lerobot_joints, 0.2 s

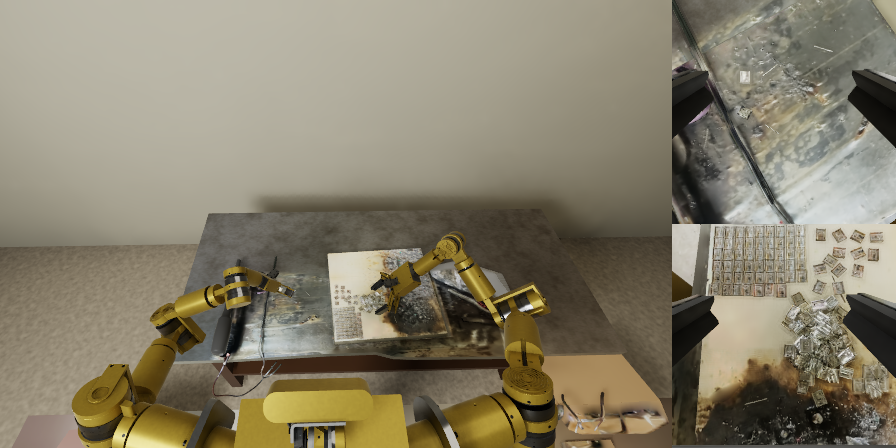R joints -39 50 61 -84 81 98 -51, 454 -189 129, -3 53 -85, 100 6 0, 89. L joints 23 74 -29 -95 -46 96 -48, 530 166 122, 39 -23 -89, -51 -86 0, 91. Camera -122 -19 1255, 65 -2 -76, -3 -100 1
{"right_j1.pos": -38.8, "right_j2.pos": 49.7, "right_j3.pos": 60.6, "right_j4.pos": -84.1, "right_j5.pos": 80.5, "right_j6.pos": 97.5, "right_j7.pos": -51.2, "right_grip.pos": 97, "left_j1.pos": 23.4, "left_j2.pos": 73.8, "left_j3.pos": -28.9, "left_j4.pos": -95.1, "left_j5.pos": -46.4, "left_j6.pos": 96.2, "left_j7.pos": -47.8, "left_grip.pos": 100}

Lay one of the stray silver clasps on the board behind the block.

{"right_j1.pos": -38.8, "right_j2.pos": 49.7, "right_j3.pos": 60.6, "right_j4.pos": -84.1, "right_j5.pos": 80.5, "right_j6.pos": 97.5, "right_j7.pos": -51.2, "right_grip.pos": 100, "left_j1.pos": 24.9, "left_j2.pos": 72.4, "left_j3.pos": -28.7, "left_j4.pos": -95.0, "left_j5.pos": -45.4, "left_j6.pos": 94.1, "left_j7.pos": -46.1, "left_grip.pos": 56}
